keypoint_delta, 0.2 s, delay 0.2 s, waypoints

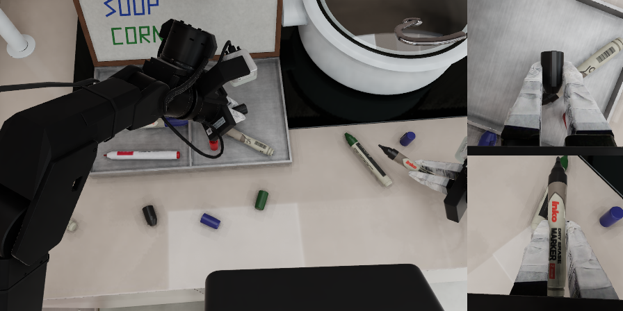R 299 615 204, -66 56 49, 61 1 80, 16. L 5 619 312, 57 78 26, 41 0 -91, 18. Camera 684, 0 94 35, 100 0 0

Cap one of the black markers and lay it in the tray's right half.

R435489554485498458455497438 L485482449497498510514498478
